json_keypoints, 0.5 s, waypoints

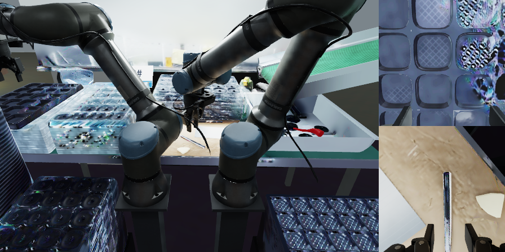R 300 -9 77, 0 0 -100, -74 67 0, 40. L 407 798 251, 0 0 -100, -12 -99 0, 88. Camera -563 -8 560, 88 1 -48, 1 -100 0
{"right": {"points": [300.2, -8.5, 197.4, 321.9, -29.2, 77.4, 277.5, 11.2, 77.4]}, "left": {"points": [406.9, 798.8, 371.0, 400.4, 745.1, 251.2, 413.0, 851.9, 250.9]}}

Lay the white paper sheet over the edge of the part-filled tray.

{"right": {"points": [391.2, -107.6, 207.4, 394.4, -137.9, 87.4, 387.5, -77.8, 87.3]}, "left": {"points": [405.9, 798.2, 370.4, 399.4, 744.6, 250.5, 412.1, 851.4, 250.3]}}
